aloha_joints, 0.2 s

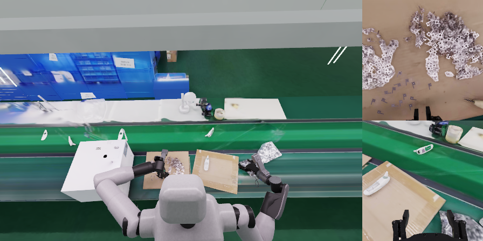R joints -23 25 49 -111 1 34 68, 365 -433 173, 77 29 -57, 38 -93 3, 70. L joints -74 45 102 -107 -146 32 65, 342 149 47, 3 -2 -100, -19 -98 2, 13. Camera -108 16 1240, 64 -2 -77, -5 -100 -2
[-1.290, 0.793, 1.775, -1.876, -2.555, 0.563, 1.137, 0.19, -0.403, 0.437, 0.858, -1.933, 0.022, 0.595, 1.189, 1.00]

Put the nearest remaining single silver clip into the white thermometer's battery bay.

[-1.281, 0.812, 1.779, -1.871, -2.572, 0.536, 1.147, 0.18, -0.403, 0.437, 0.858, -1.933, 0.022, 0.595, 1.189, 1.00]
